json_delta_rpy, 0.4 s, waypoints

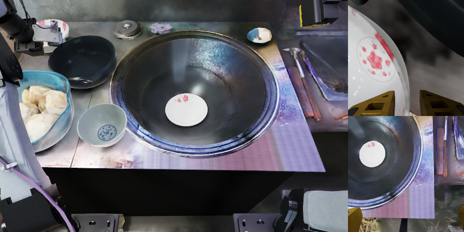R 272 -270 327, 49 1 -87, 0 -100 -1, 93. L 556 449 57, 44 5 -90, -89 -13 -44, 19. Camera -64 0 544, 57 1 -82, 0 -100 -1

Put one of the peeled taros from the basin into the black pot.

{"right": {"position": {"x": -0.1, "y": 0.2, "z": 0.1}}, "left": {"position": {"x": -40.0, "y": 0.2, "z": 70.0}, "rotation": {"roll": 0.5, "pitch": 0.8, "yaw": 0.1}, "grip": 0.85}}
